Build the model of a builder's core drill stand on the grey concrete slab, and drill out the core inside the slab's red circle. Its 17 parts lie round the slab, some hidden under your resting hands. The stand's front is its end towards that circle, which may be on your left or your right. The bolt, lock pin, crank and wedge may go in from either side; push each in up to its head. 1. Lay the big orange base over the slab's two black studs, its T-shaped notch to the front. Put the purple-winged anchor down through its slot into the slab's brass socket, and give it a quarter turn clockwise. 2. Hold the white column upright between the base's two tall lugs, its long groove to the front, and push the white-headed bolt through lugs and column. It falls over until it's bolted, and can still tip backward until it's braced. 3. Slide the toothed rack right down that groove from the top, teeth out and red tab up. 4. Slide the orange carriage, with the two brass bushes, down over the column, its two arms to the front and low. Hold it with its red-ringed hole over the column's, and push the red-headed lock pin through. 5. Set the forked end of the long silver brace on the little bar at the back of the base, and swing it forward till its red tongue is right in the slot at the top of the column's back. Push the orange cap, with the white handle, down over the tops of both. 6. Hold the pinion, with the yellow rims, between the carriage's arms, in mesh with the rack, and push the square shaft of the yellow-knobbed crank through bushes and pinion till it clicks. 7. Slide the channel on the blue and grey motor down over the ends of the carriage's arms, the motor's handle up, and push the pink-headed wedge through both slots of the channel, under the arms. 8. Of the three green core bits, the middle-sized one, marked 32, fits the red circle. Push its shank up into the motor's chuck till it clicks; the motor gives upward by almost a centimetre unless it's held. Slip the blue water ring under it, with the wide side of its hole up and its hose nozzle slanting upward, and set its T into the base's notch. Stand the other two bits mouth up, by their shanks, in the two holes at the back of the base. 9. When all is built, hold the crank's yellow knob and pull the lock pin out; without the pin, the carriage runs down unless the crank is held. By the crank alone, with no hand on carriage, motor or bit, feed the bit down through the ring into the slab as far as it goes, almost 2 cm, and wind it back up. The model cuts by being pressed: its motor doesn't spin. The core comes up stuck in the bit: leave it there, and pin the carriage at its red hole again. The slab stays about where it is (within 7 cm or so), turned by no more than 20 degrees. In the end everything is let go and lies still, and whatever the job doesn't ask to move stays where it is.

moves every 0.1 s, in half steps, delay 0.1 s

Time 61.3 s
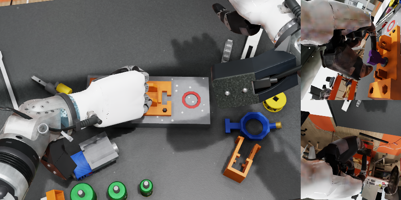C567 R523635342473584547458446573014e573614269 L491673333505573568400501506035e457613264

R518552472506480470500 L508470487
R526562471505478462509 L504462484
R524564469505478462509 L510462483
R524566469505478462513 L499462474501488496500
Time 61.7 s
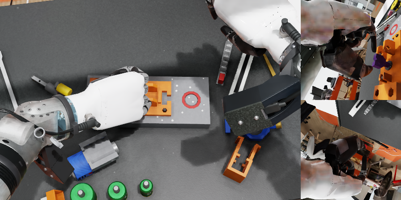C567 R527644338483587547441453565019e577613266 L491668330504573568400501506035e451610261

R528570469505478460511 L486460464501476496500
R524572469503476460512 L479466461501464492500
R526576471503478460509 L480474463503460490500
R528584471503480462506 L476482469503458490496
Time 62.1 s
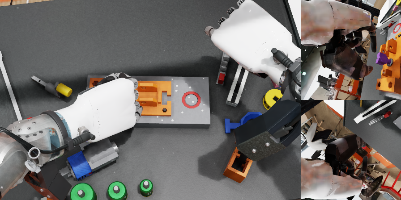C567 R532655333496587549423466554031e579613264 L484665324492574567401500487035e443607254

R532588472503480460500 L469484474505456493500
R525562481501486474500 L484486486505472495500
R523564481501488474500 L481490488505472493500
R523576481499486474500 L474496485505470495500
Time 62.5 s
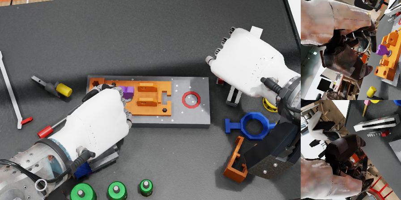C567 R536665330507585552413479545031e579614263 L479664320480573565405503468035e439608247

R522570483501488476500 L473498487505472495500
R526572487501490476500 L473496489505472495500
R523578491501490478500 L468500486503468494500
R521572493501492480500 L472502484503472494500
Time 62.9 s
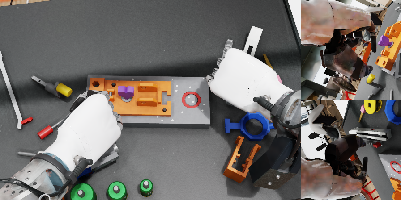C567 R539677328513583554408490538031e577616264 L472666316470574560413504450035e438611244

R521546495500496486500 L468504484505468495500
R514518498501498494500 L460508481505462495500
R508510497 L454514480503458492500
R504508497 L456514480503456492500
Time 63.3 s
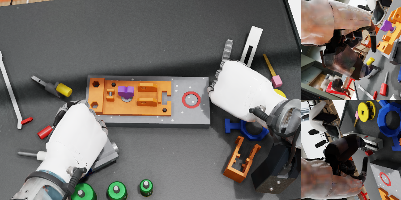C567 R541681328516582555407495536031e575618264 L464670312459575552426506433035e438614240

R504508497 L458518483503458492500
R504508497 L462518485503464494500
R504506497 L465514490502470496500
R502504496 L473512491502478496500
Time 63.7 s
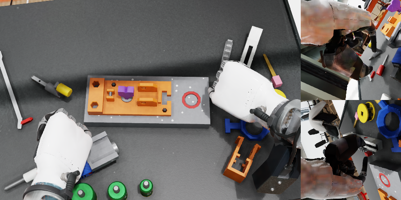C567 R542682328517582554407495536031e575618264 L457674308452577541443508418035e439618238

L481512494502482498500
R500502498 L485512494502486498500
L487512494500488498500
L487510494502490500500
